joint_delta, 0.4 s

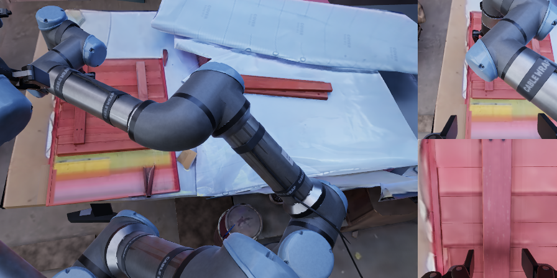R joints -42 -149 -41 -79 92 48, 665 307 77, 0 4 -100, 0 -100 -4, 56. L joints -43 -54 -111 -86 69 41, 374 312 428, 47 -2 -88, 2 -100 3, 87. Camera -73 47 908, 51 -17 -84, -17 -98 9

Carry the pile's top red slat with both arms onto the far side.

R500509520475500500501
